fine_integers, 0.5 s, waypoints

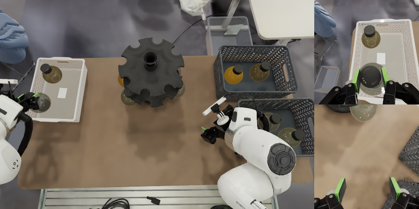R 473 -221 109, 46 18 -87, 60 -78 15, 85. L 557 459 178, 70 5 -71, 8 -100 0, 41. Camera 292 -5 862, 32 0 -95, -1 -100 0
47299,-22053,10884,-28388,-10281,-8054,8467,55703,45910,17776,-28794,-1084,-11753,4136

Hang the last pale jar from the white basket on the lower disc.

47299,-22053,10885,-28388,-10281,-8055,8461,51729,28873,19647,-29536,4154,-12032,3165
